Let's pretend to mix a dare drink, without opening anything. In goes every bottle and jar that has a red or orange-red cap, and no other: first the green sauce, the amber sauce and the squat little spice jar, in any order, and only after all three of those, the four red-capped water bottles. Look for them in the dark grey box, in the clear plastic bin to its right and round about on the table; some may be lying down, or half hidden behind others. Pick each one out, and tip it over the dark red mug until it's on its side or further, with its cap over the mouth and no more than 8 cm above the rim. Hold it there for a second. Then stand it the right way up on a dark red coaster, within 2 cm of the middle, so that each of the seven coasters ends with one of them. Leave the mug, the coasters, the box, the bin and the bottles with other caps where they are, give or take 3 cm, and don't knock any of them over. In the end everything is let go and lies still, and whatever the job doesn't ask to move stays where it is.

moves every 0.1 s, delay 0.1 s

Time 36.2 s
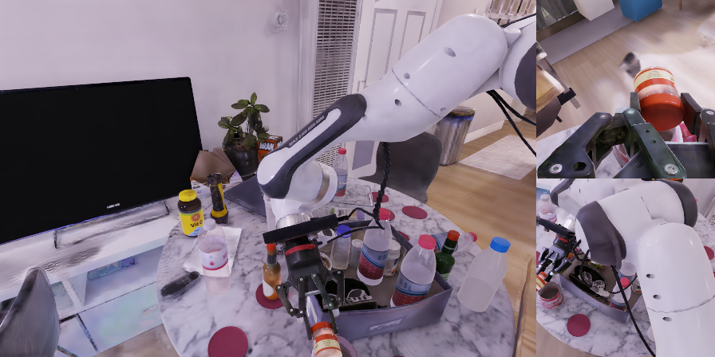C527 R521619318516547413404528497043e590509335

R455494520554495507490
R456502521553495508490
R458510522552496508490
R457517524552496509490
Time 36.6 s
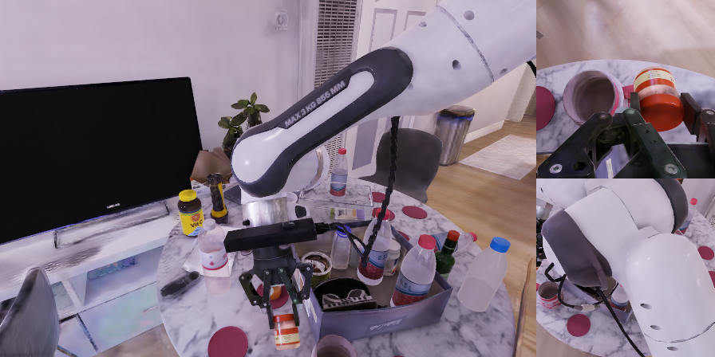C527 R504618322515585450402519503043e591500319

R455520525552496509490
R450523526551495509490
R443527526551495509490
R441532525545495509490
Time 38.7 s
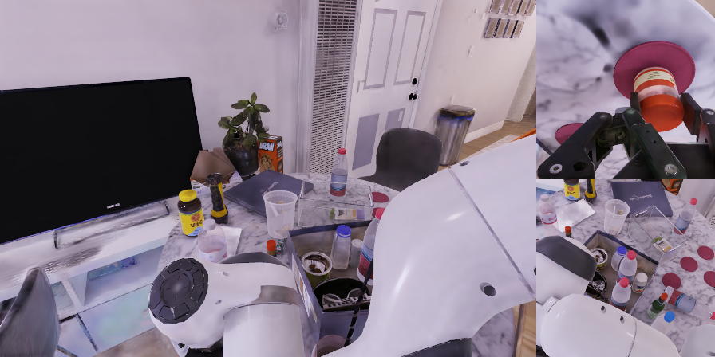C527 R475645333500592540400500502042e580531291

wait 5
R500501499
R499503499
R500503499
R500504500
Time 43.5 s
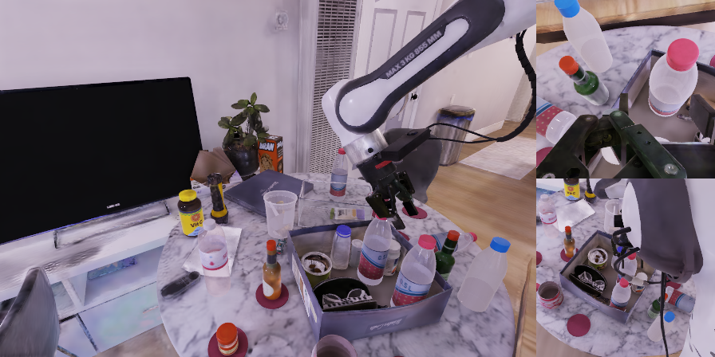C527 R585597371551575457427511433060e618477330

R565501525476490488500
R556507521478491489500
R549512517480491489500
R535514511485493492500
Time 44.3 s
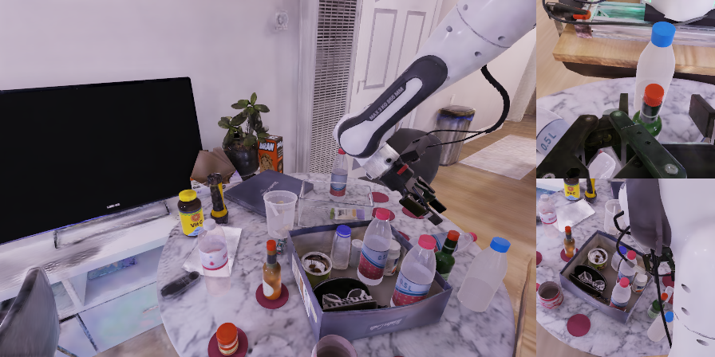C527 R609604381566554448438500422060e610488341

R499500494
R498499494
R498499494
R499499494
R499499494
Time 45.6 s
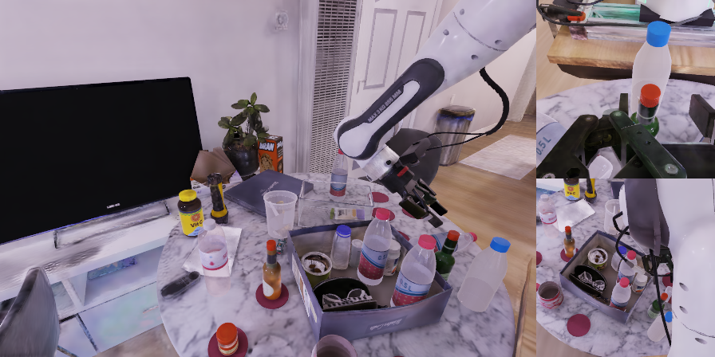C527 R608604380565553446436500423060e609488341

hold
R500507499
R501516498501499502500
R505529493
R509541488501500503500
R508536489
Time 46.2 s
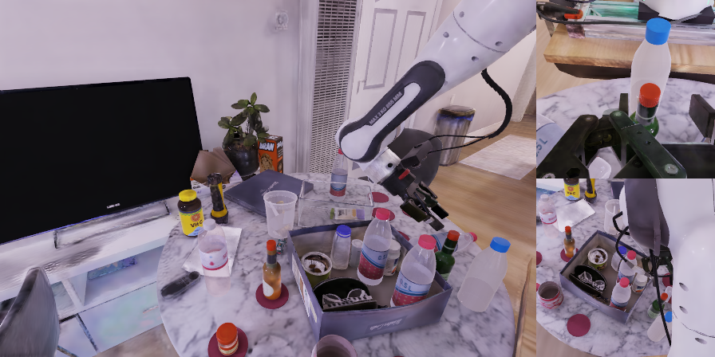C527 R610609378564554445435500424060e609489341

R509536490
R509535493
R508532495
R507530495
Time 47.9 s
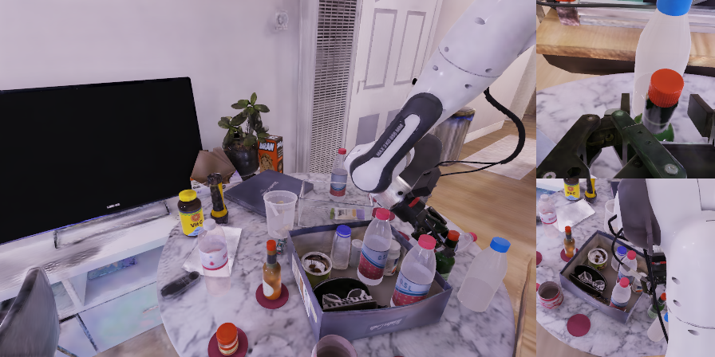C527 R617623373566553446437500423053e606493343

R499499501500500500460
R499499501500500500463
R499499500500500500472
R499499500500500500473
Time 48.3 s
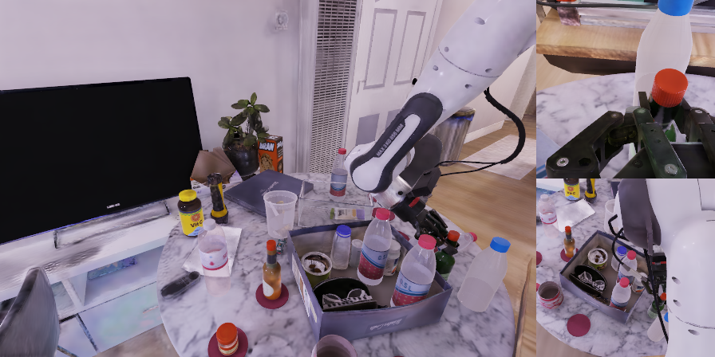C527 R617623373566553446437500423028e606493343

R499499500500500500473
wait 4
R502491500499500499490
R505482499499499497490
R505469498498498497490
R504456496497498498490
R499447492495497500490
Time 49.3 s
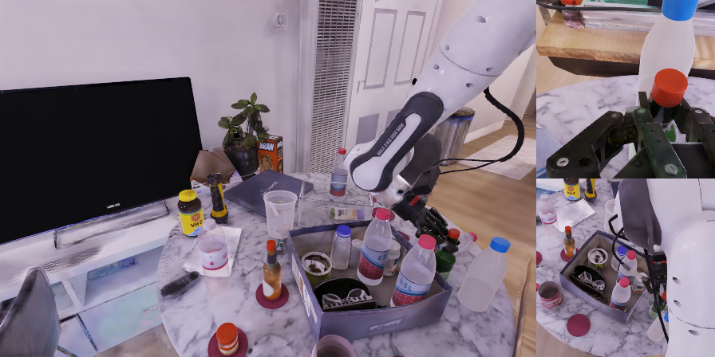C527 R618619374568551447438501421028e607491342

R496443488493496502490
R496450487493496502490
R497459486494496501490
R497473486497498501490
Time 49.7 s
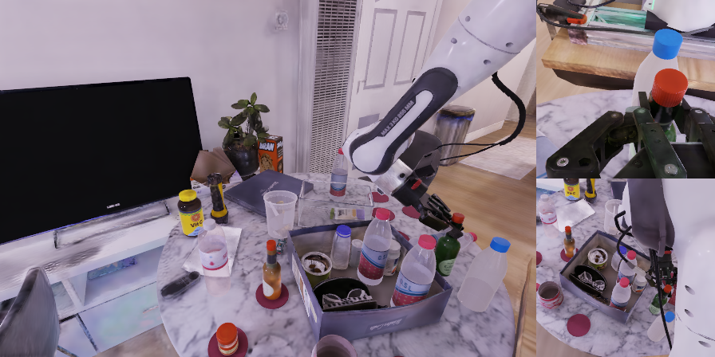C527 R616608373568550447441496420028e611486340

R497482487
R497488487499501500490
R499490487
R501490488
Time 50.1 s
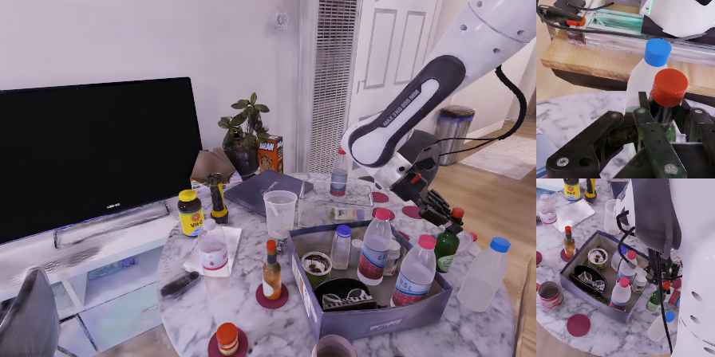C527 R614605372568551448442494419028e613484339

R501490488
R501490488
R501490488
R501490488
R501491490
R500494492
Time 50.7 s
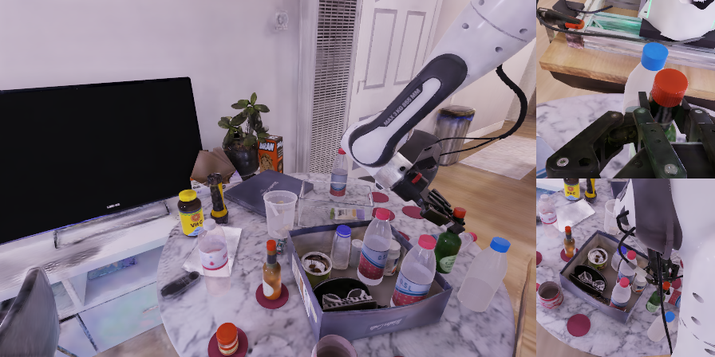C527 R614604371568550447442493419028e613483338

R500496496
R501499498
hold
hold
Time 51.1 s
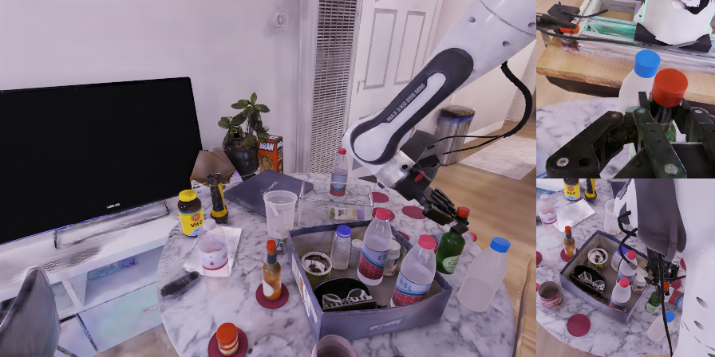C527 R614602369568550446441493420028e614482337

R500502502
R499502502
R499502502
R499502502
R499502502
R499502502
R499502502
R499502502
R499502502
R499502502
R499502502
R499501502
R499501501
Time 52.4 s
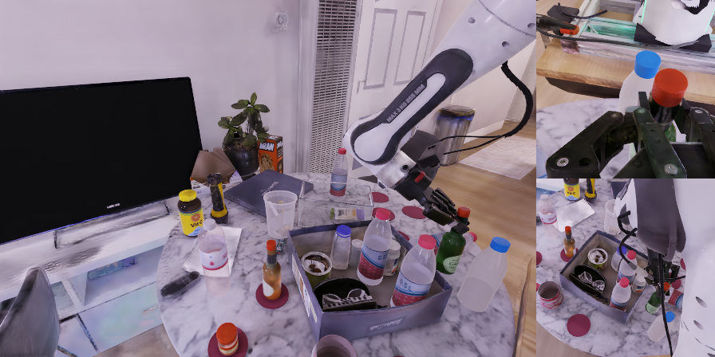C527 R614602369568550446441494420028e614482337

hold
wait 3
R501492496497498501490
R501484492494496501490
R499472484490493502490
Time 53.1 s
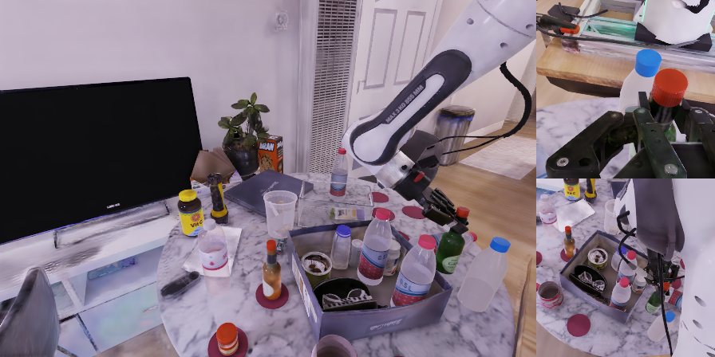C527 R614602369568550446441494420028e614482337

R496460476487490503490
R489455467484489505490
R484455461482489507490
R478461456481489509490
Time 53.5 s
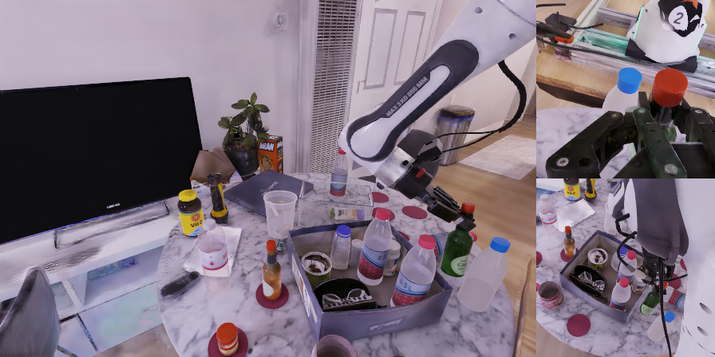C527 R611595363571545446447483417028e615481335

R474467453480489511490
R466476452477487514490
R459483451475485516490
R451492453473483518490
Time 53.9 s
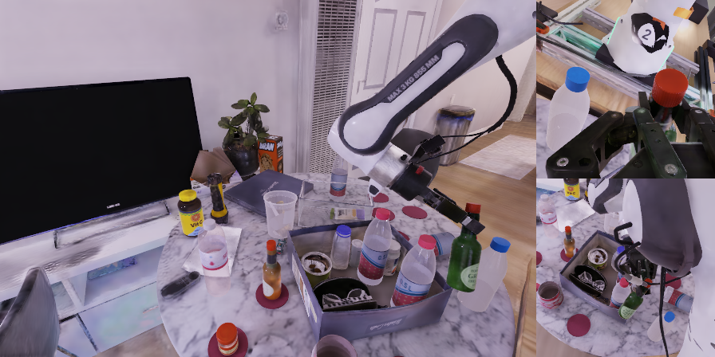C527 R602587349572542445459462417028e617478331

R445499455471482520490
R441509459469482520490
R438517462467481521490
R435525465465481521490
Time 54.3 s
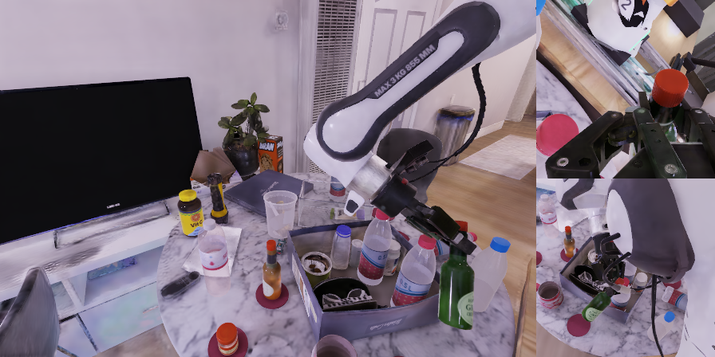C527 R583589332573544447487433427028e610482328

R433531466463480522490
R432535467461479523490
R431536468459478523490
R435534472460480522490
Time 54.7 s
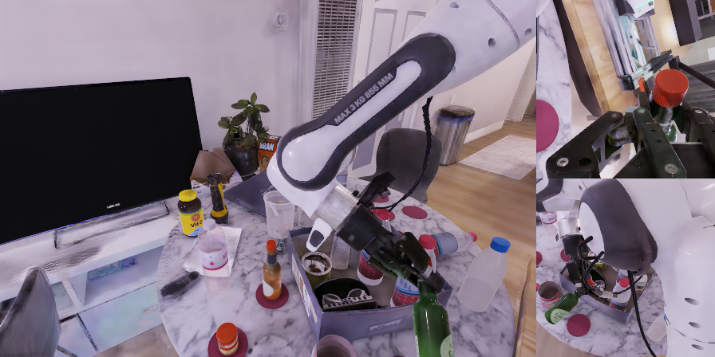C527 R566598322574543448515415450028e600492329

R438532475461481521490
R445530481463483519490
R450527484465484518490
R457526489468485516490
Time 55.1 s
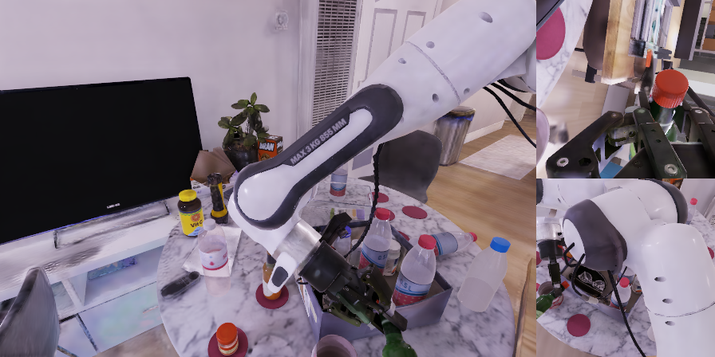C527 R549609312576541449540409486028e589510331

R462525494470485514490
R471521499476487511490
R477517503481489509490
R480513502486493508490
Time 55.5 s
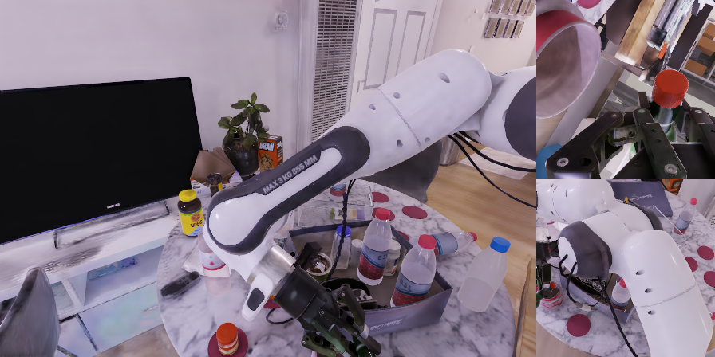C527 R539618307578538449551416516028e582528332

R480509500489496507490
R485503500492498506490
R491499502494498504490
R496496503495498502490
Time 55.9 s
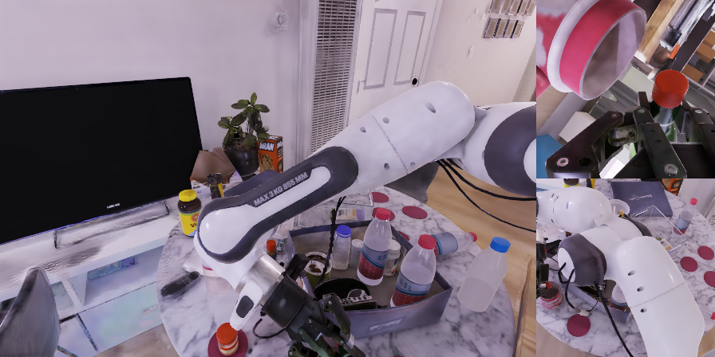C527 R534622306576539448555419521028e581537332

R499494503496497502490
R500494503496497501490
R501494502496497501490
R501496502497498501490
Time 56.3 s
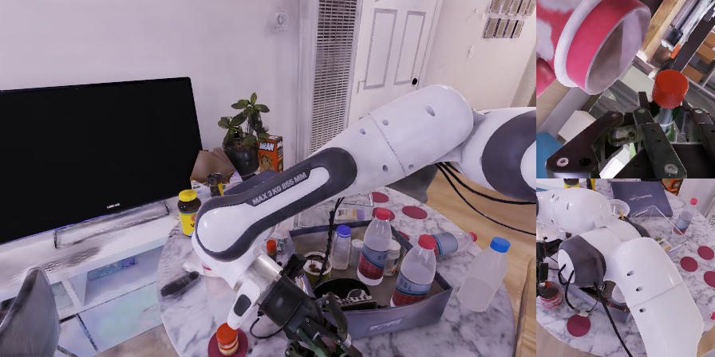C527 R534620307577538448555420523028e581538332

R501499502
R501500502
hold
hold
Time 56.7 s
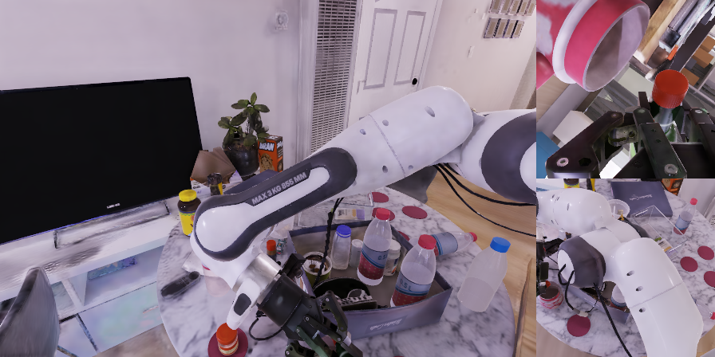C527 R534620307577538449556421525028e581539331

hold
hold
hold
hold
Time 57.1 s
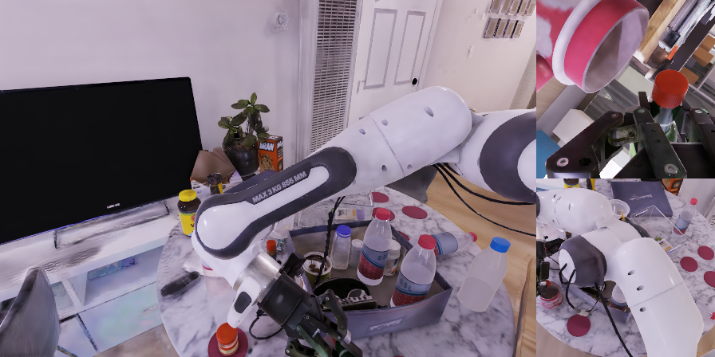C527 R534620307577538448556421525028e581538332

hold
R501499503504502499490
R502498508508505499490
R511490519514508497490
R520482529520510496490
R531473541525511495490
R539466548528512495490
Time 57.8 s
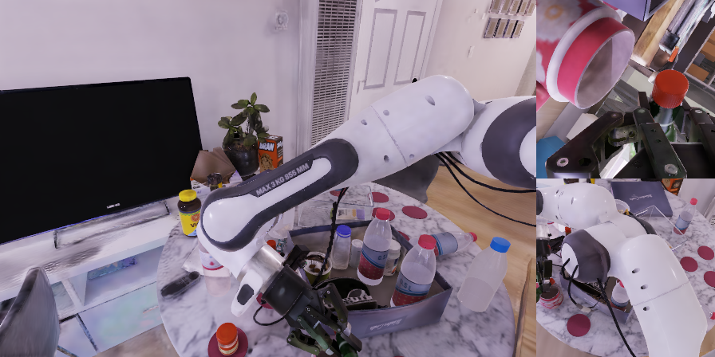C527 R536619314575542449554417511028e583530334

R544461550529513494490
R546460550529514494490
R549457554530516494490
R550456559532517494490
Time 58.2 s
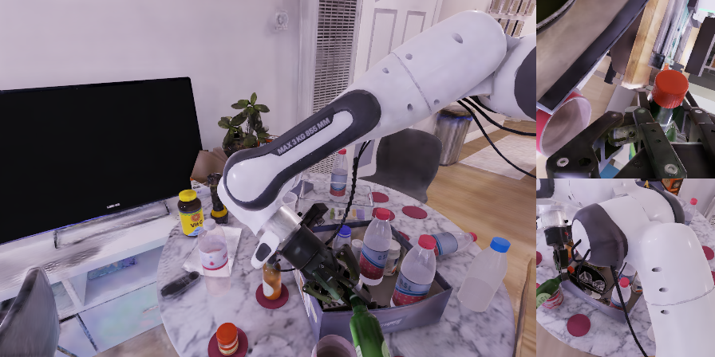C527 R543609329573550452550414487028e589513337

R551455564533517494490
R550454567534518494490
R550455567533517495490
R549456567533517495490
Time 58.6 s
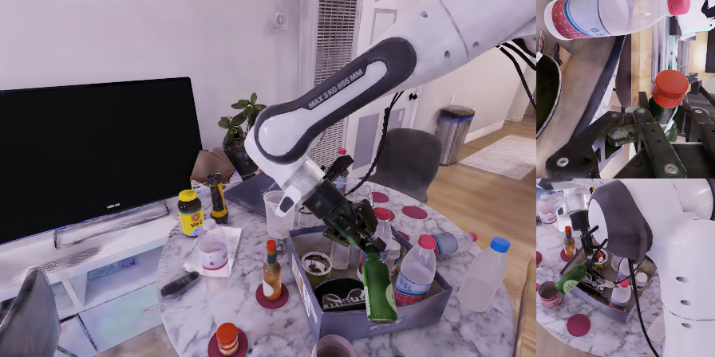C527 R556596350570558459539420454028e599497337

R551460564532515495490
R553463561530514494490
R551472551526511494490
R547480543523509495490
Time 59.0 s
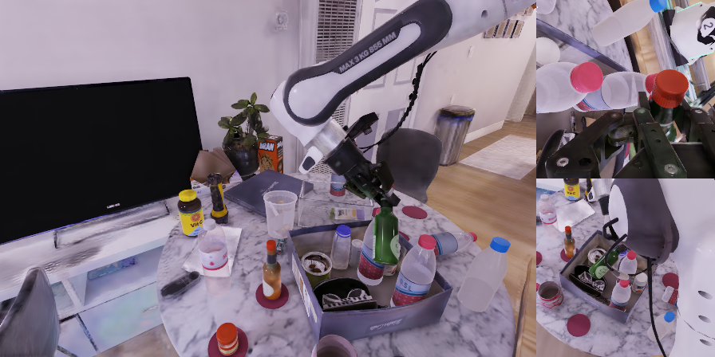C527 R572582373571563469524437427028e609486336

R542489534520507495490
R538494530518505496490
R537499529518504496490
R538502530518503495490
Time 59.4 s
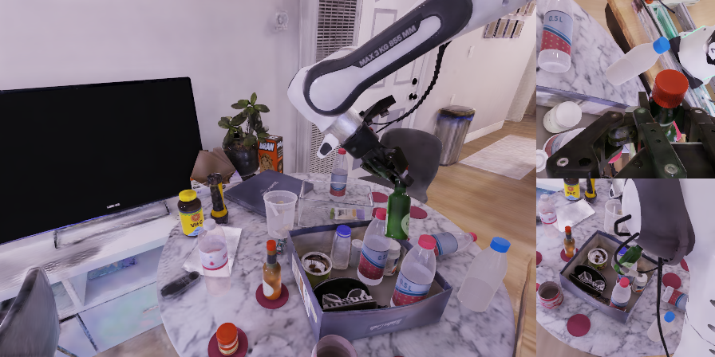C527 R582579383574563475517446417028e613482336

R540508532519503495490
R542512534519503494490
R545522541522504494490
R546530548524504493490
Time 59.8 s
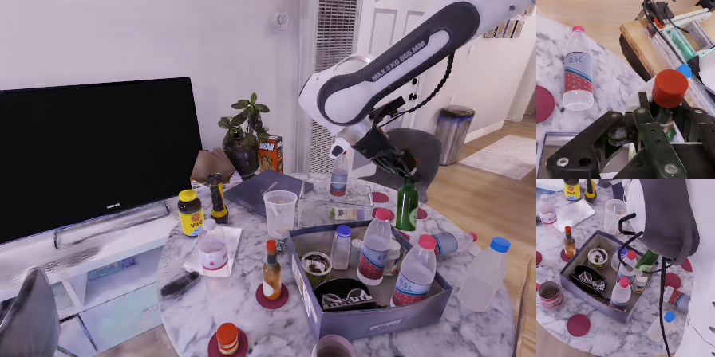C527 R592581393579560483512459410028e615482337

R541538551524504494490
R534543553524505494490
R526551553523505495490
R521556555523505496490
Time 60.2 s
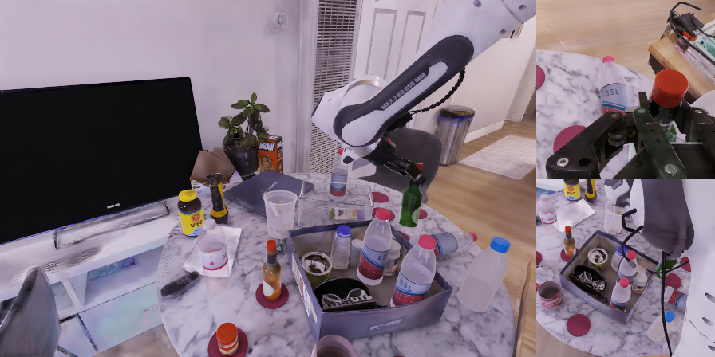C527 R605593409583556493505481402028e613486341

R515556550521504497490
R510554546519503497490
R505547536515502498490
R501540528511502499490
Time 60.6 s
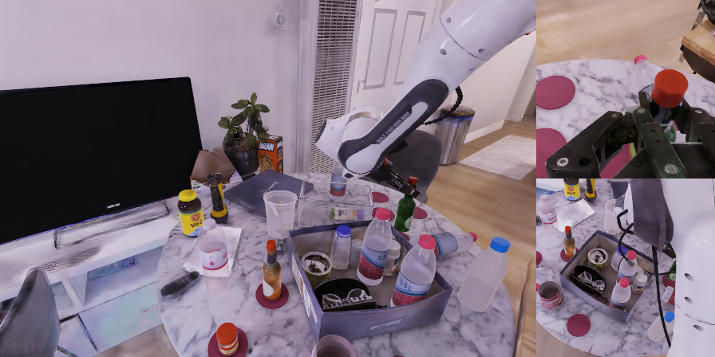C527 R610608419584554498502494400028e608493346

R498532520508502501490
R497526515507502502490
R498518509504502502490
R500511504502502501490
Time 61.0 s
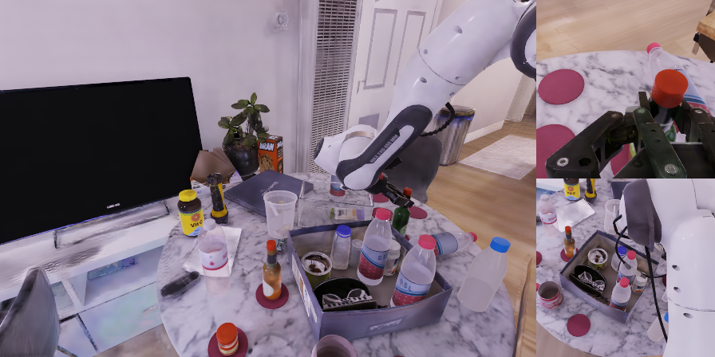C527 R610618422585552500501499400028e603501350

R500506503502502501490
R499503503502502502490
R498501503502502502490
R498500503502502503490
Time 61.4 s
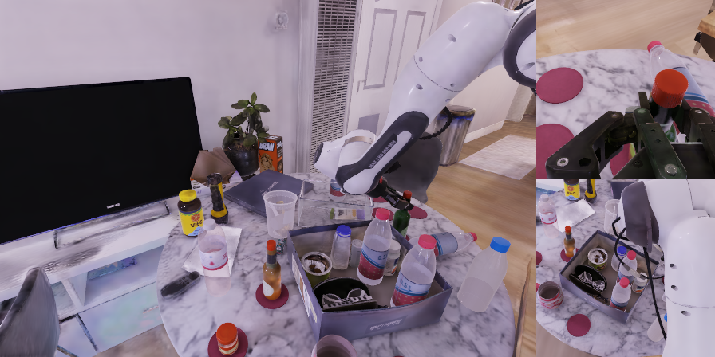C527 R611620422586551500501498400028e602503351

R498500503502502503490
R498500503502502503490
R498500503502502502490
R499500502502502502490
hold
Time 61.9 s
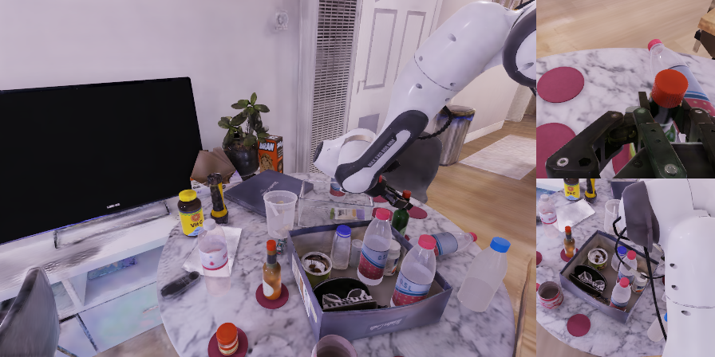C527 R610620423585552499500499400028e603503351

hold
hold
hold
hold
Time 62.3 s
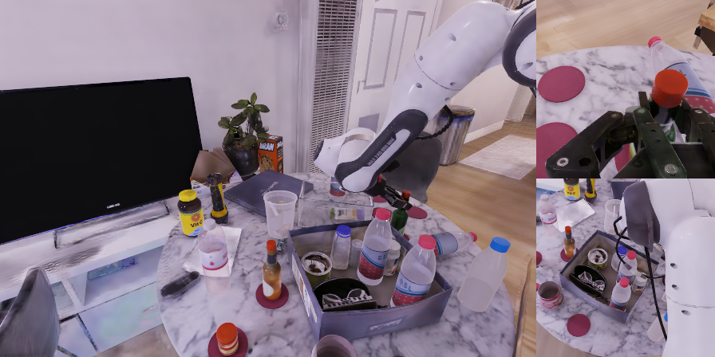C527 R610620423585553499499500400028e603503351

hold
R500501499
R499503499
R500503500
R500503500
R501503500500500500529
R501503500500500499529
R501503500500500499529
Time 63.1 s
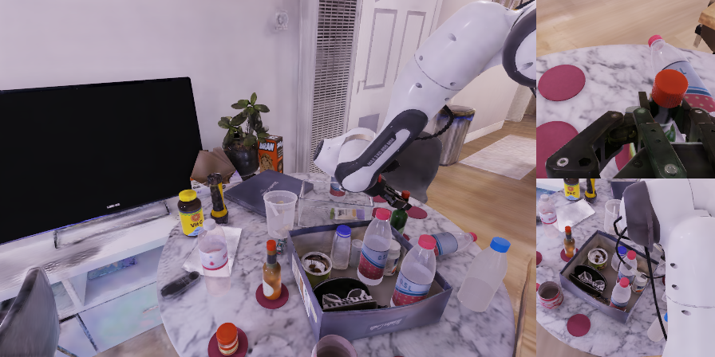C527 R610621423585553499499500400032e603503351

R501503499500500499521
R500503499500499499512
R500503499
R500503499
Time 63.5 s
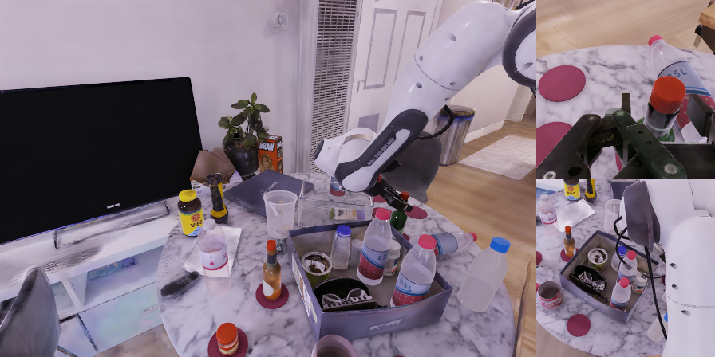C527 R610621423585553499499500400057e603503351

R500503499
R500503499
hold
hold
hold
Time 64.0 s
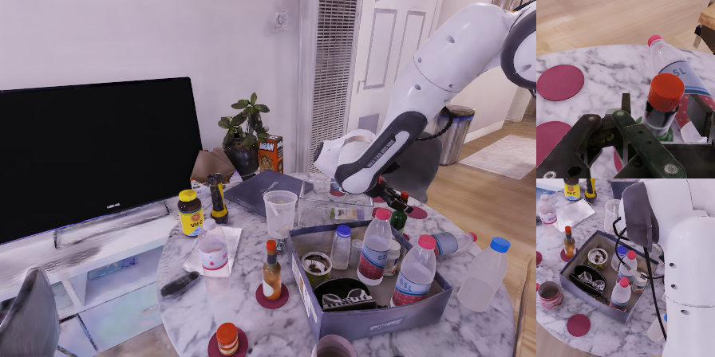C527 R610621423585553499499500400057e602503351

R500499502
R497494499499501500500
R493490495498502499500
R478482495497502500500
R464474494496502500500
R446469489496502501500
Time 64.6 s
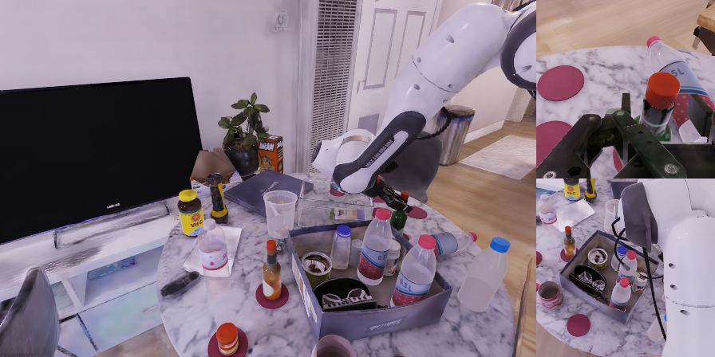C527 R608620422585552499499500400057e602504351

R435466486495502501500
R428470475497503502500
R425476467500505502500
R425483459500505502516
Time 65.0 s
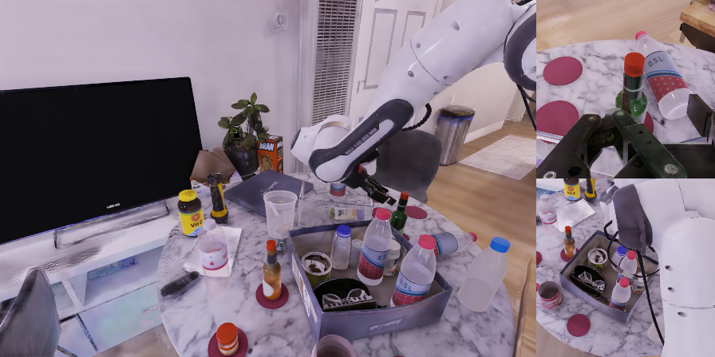C527 R590610417584554498497500400057e599505347

R426488455499505501516
R430492450498505501529
R432494447498505501520
R439496445498504501516
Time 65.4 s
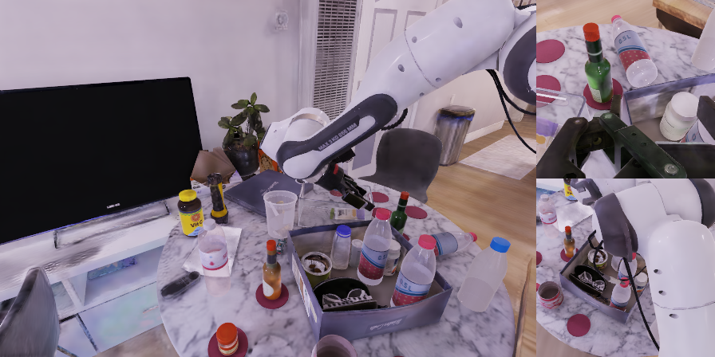C527 R567605400583556496494501400078e593509342

R443497444499504501511
R455502452499503502500
R465507461499503504500
R481512476499502504500
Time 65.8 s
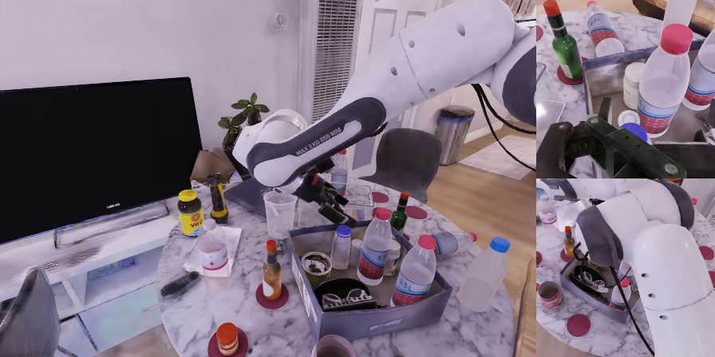C527 R553605386582557496494501400089e589513338

R492515487499502504500
R503511496499501502500
R511507500498500500500
R511503499
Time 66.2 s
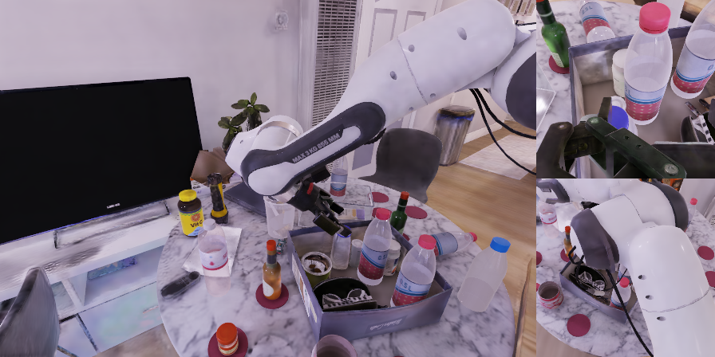C527 R551608382581558496494502400089e588514336

R508500500
R505498501
R503496502
R503496502
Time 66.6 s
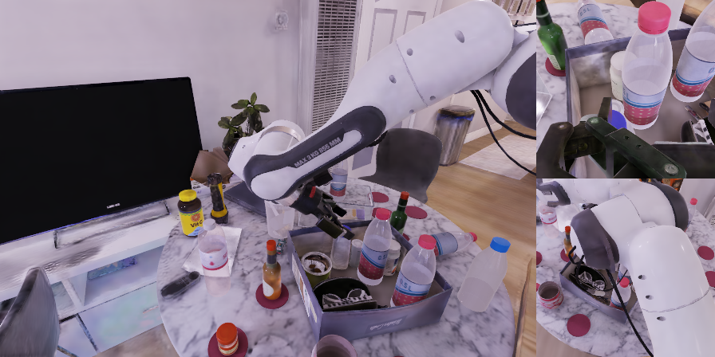C527 R552609381582558496494502400089e588514336

R503496502
R502497501
R501498500
hold
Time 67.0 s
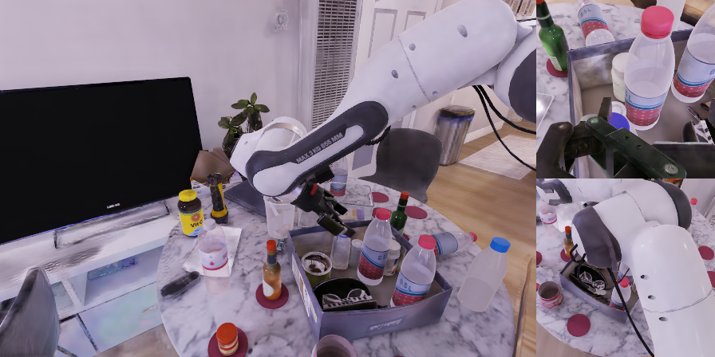C527 R553608382581558496493502400089e589513336

R500501498
R499502498
R499501499
hold
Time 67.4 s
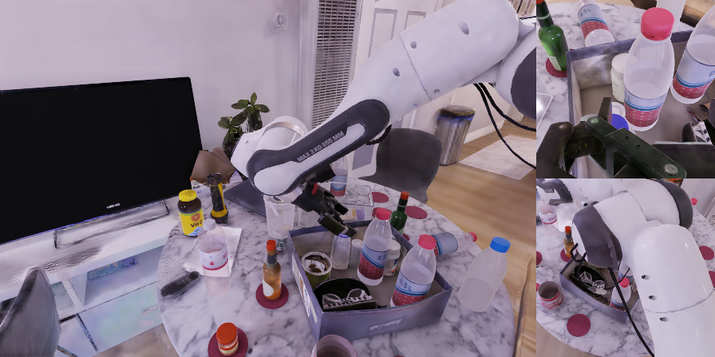C527 R553608382581559495494501400089e589512336

hold
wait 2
R502505502501500501500
R504511504502500502500
R517518504503500502500
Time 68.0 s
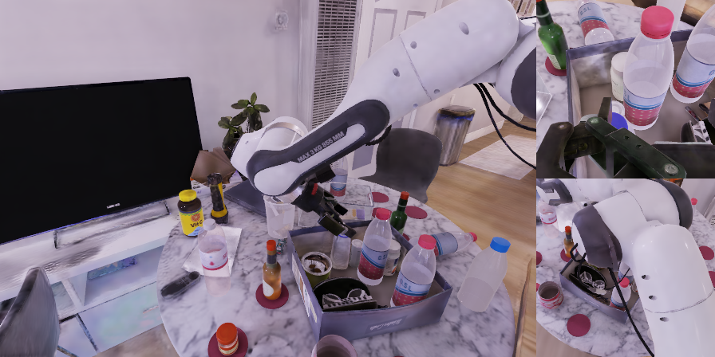C527 R553609382581559496494500400089e589512336

R530523504503500500500
R538523502503501499500
R542522500504501499500
R539519498504501499500
